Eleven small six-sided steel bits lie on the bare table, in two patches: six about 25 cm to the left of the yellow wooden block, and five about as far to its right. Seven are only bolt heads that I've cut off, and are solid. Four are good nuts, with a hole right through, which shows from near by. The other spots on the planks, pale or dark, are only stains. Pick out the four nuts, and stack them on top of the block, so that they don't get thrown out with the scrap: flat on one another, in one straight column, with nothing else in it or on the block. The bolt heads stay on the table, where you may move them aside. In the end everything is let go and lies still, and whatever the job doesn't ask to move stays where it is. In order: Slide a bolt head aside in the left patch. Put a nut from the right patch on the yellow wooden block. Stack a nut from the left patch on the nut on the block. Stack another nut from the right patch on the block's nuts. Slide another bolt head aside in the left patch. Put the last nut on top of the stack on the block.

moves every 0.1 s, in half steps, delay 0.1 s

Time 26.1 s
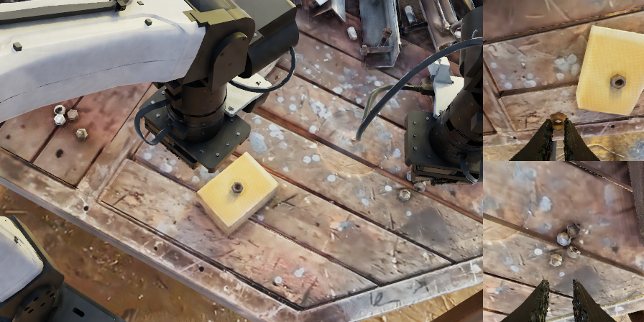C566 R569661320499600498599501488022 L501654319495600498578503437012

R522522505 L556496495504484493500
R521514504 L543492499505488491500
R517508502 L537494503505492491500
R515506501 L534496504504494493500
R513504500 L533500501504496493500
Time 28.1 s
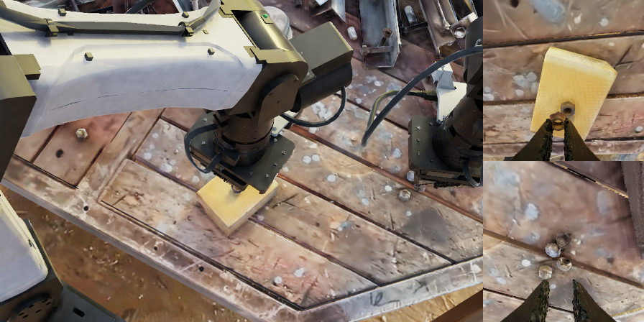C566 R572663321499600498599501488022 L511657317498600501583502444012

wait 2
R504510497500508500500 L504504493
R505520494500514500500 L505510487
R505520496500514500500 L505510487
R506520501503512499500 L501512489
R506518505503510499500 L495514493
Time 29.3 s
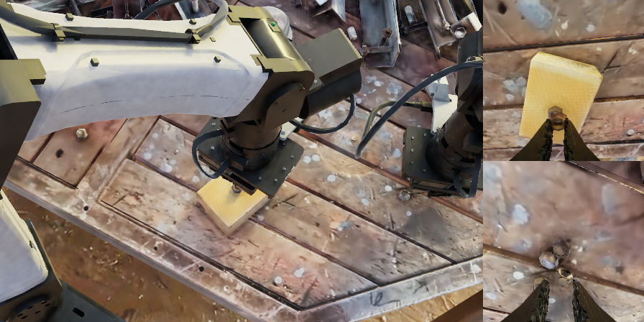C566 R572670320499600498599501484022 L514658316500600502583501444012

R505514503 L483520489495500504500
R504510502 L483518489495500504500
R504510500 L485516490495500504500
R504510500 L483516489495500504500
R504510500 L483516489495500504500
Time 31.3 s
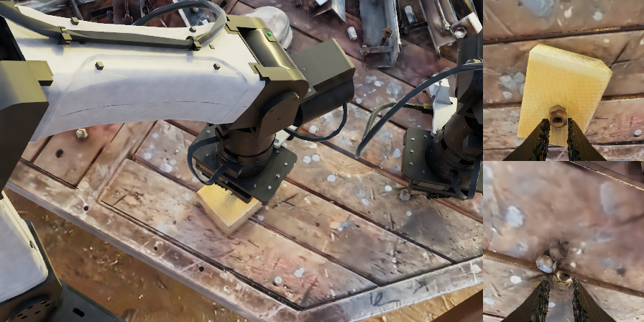C566 R572670320499600498598501482022 L512660315498600500583501444028

R504504506 L500470500
R504506506 L500446500
R504506506 L500420500
R503506508 L475424514501494498500
R503508508 L444438526500488500500
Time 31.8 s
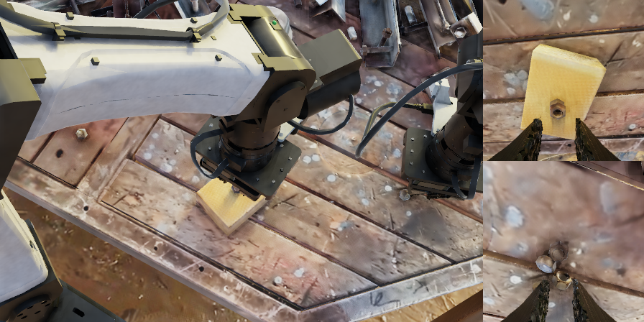C566 R572670320499600498598501482022 L513655316499600500583501444028

R503508508 L426456527499488502500
R504508506 L415470531498488504500
R504508506 L410482526498492504500
R503508508 L406488526498490504500
R504508506 L432486515
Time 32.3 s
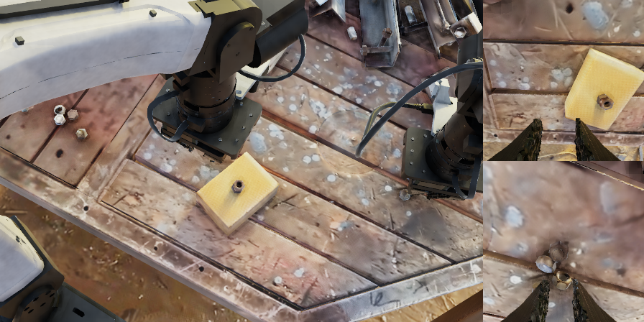C566 R572670320499600498598501482022 L498651325499600500590501456028

R504508506 L436488515499498502500
R503508508 L431490521499496502500
R504508506 L417494527499492502500
R504508506 L436490519
R503508508 L439492518502498501492
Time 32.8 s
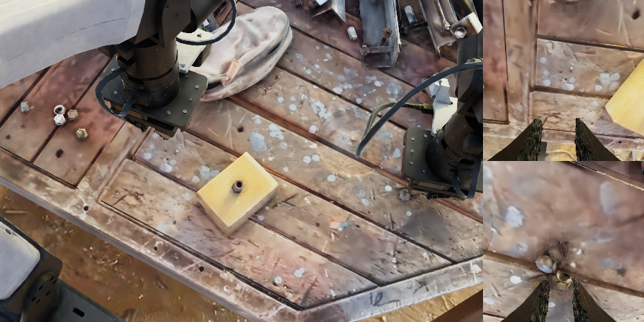C566 R572670320499600498598501482022 L484652331499600499594501465027

R504508506 L437494522502498501492
R504508506 L421498532502494501500
R503508508 L443494525
R504508506 L446500526504498500500
R504508506 L442506531504498500500
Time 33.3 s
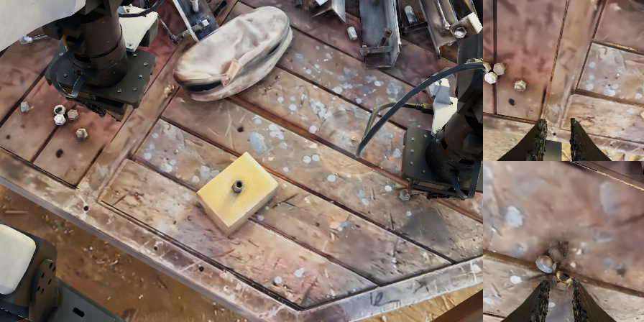C566 R572670320499600498598501482022 L473652336499600498596501471021

R504508506 L427512542504492500500
R503508508 L445510533
R503508508 L453516530502500501500
R503508508 L458516530504500502500
R503508508 L454518533504498502500
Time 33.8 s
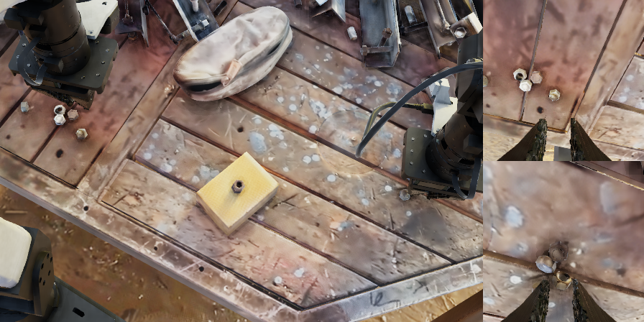C566 R572670320499600498598501482022 L461656341499600497598500479021

R503508508 L455516531504496502500
R504508506 L465512529504498500500
R504508506 L477506522
R503508508 L483506520506502501500
R504508506 L488506519505502503500
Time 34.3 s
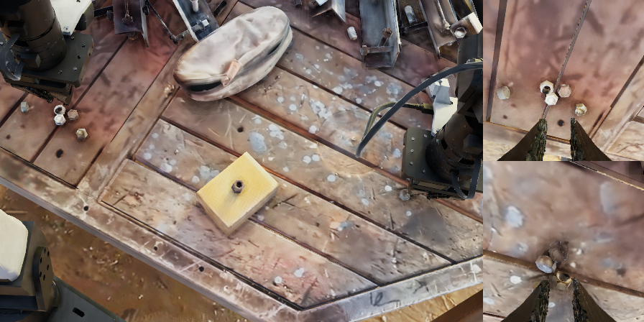C566 R572670320499600498598501482022 L455659344500600498598500483021

R504508506 L487510516
R504508506 L485514512
R504508506 L484514510502500501500
R503508508 L485514508
R503508508 L487512507
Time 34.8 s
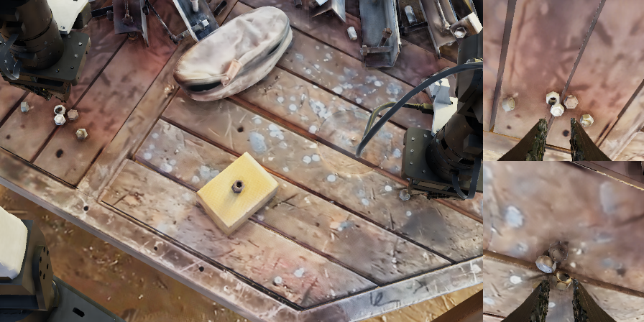C566 R572670320499600498598501482022 L454662346500600498599500483021

R503508508 L490506506
R504508506 L493502505
R504508506 L494500504
R504508506 L495500502
R503508508 L495500502
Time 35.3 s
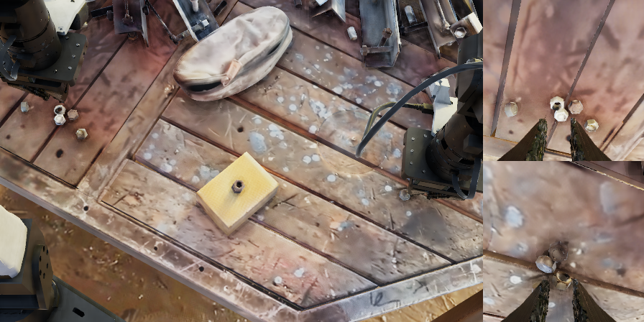C566 R572670320499600498598501482022 L453663347500600499599500483021

R504508506 L495500502
R504508506 L496500500
R503508508
R503508508
R504508506
R503508508
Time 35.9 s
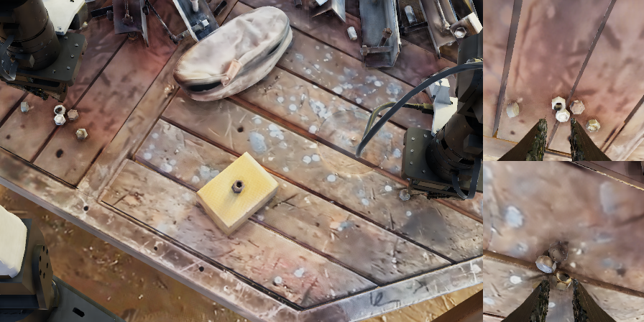C566 R572670320499600498598501482022 L453663347500600499598500482021

R504508506
R504508506
R504494506 L497508501501492503500
R504480506 L497514501501486503500
R504480506 L497512501501486503500
R504480506 L496514503500484500500
R503480508 L496516503502484501500
R502486510 L496522503502486501500
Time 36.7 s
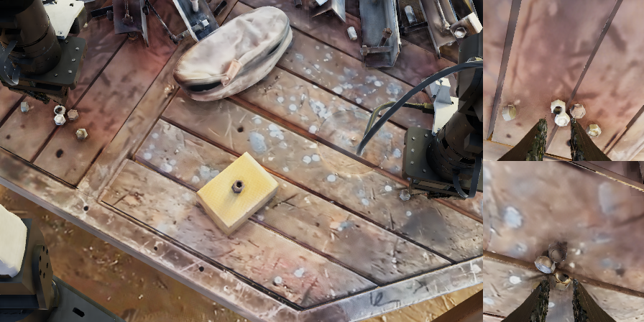C566 R572670320498600498598501481022 L453665346500600499599500487021

R502490510 L499522502499488502500
R500490509 L499516506502490501500
R500496509 L499516506502492501500
R501500507 L500516504502494501500
R499504506 L498516504502494501500
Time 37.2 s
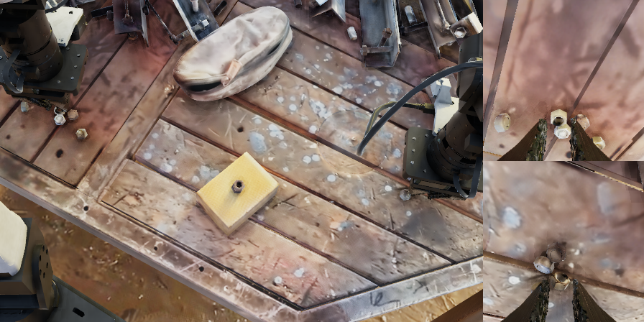C566 R572670320498600498598501481022 L453669346500600498599500489021

R499508506 L498516504502494501500
R499508506 L498510504502494501500
R501506507 L499510502499494502500
R499508506 L500508500499494502500
R499508506 L500508500499494502500
R499508506 L500508500499494502500
R499508506 L500508500499494502500
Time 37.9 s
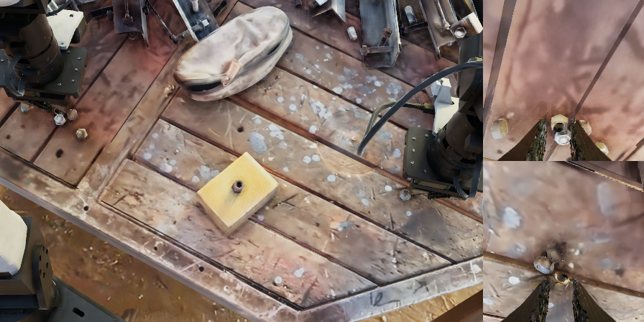C566 R572670320498600498598501481022 L452670346500600498599500489021

R499508506 L500508500
R499508506 L500508500
R499506506 L500508500
R499508506 L500508500
R499508506 L500508500
R499508506 L500508500
R499506506 L500508500
R499508506501498498523 L500508500500498500523
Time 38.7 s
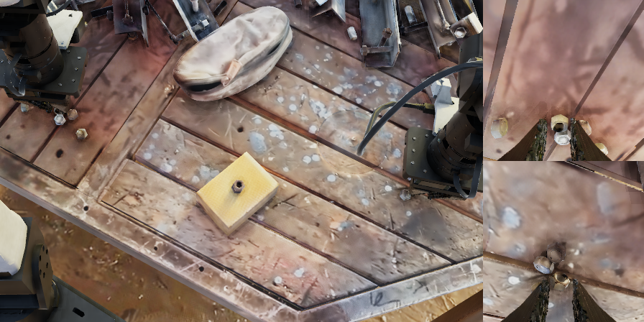C566 R573670320499600497598500481027 L452670346498600498600501491026

R499508506503498499523 L500508500500498500523
R494508508502498501513 L507508499499498497513
R484508510 L516510499
R484508510 L516510499
R484508510 L516510499
R484490510 L516492499
R484474510 L516476499
R484466510 L516466499
R484460510 L516458499
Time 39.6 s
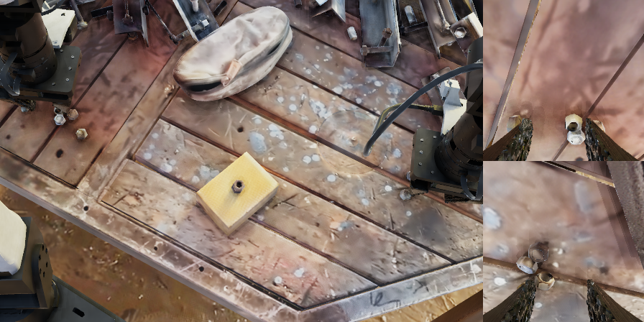C566 R575670319501600497598499479044 L450670346496600498600504493043

R486460511504496502477 L516460499501500494477
R485460508504496502477 L515460501503500495477
R483462507503496504488 L515462505503500495488
R483462507 L515462505505500494500
R483462507503496504500 L514464507505502494500
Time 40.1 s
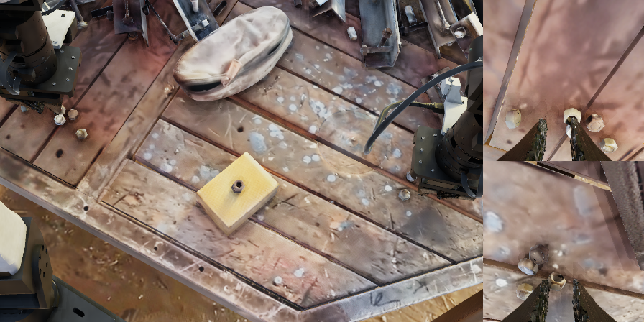C566 R575670320501600498598499479022 L450669345496600497600503493021

R484462505503496504500 L514464507505502494500
R483468503 L512470506505502496500
R486474497 L510482503
R490478497 L505494496
R496480500 L502500496
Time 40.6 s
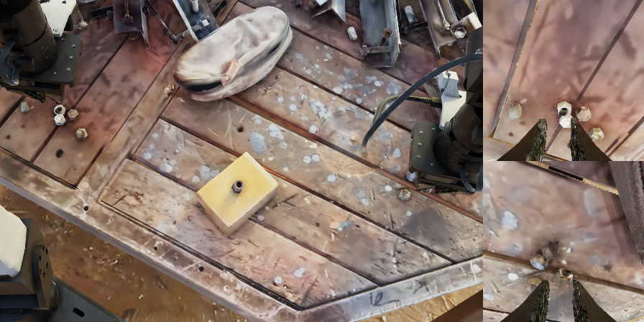C566 R573667320499600497598500480022 L452664346499600499600501492021

R499482502
R500484504
R502488505
R503494504
hold
